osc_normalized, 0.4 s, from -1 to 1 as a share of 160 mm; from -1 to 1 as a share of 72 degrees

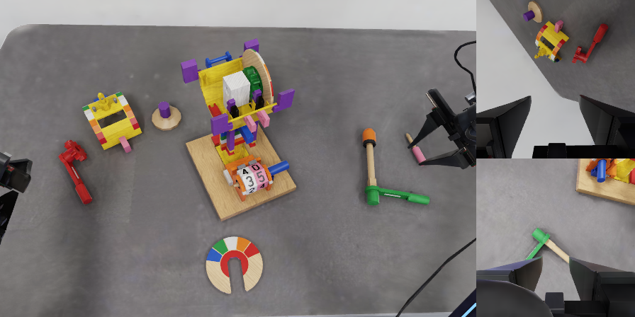R 347 -342 154, 2 46 -89, 83 49 27, 33. L 243 309 227, 81 -1 -59, -49 53 -69, 57. Camera 8 -2 700, 51 -2 -86, 0 -100 2

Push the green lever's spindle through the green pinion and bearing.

[-0.070, -0.171, -0.129, 0.097, 0.101, -0.172, 0.23, 0.000, 0.000, 0.000, 0.000, 0.000, 0.000, -0.33]
